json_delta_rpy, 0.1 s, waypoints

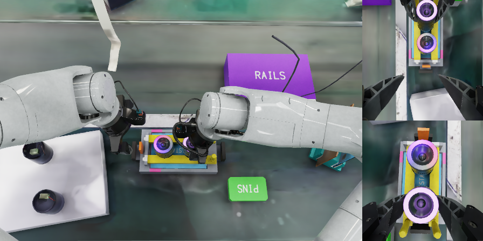R 339 -38 79, 0 26 -97, 100 1 0, 58. L 351 137 137, 2 -19 -98, -100 -1 -2, 78. Camera 96 -2 859, 38 0 -92, 1 -100 1

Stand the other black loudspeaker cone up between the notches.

{"right": {"position": {"x": -1.6, "y": 0.4, "z": -4.6}, "rotation": {"roll": 0.0, "pitch": 0.2, "yaw": -0.2}, "grip": 0.90}, "left": {"position": {"x": -11.4, "y": 16.3, "z": -33.5}, "rotation": {"roll": 0.6, "pitch": 0.7, "yaw": 0.3}, "grip": 1.00}}
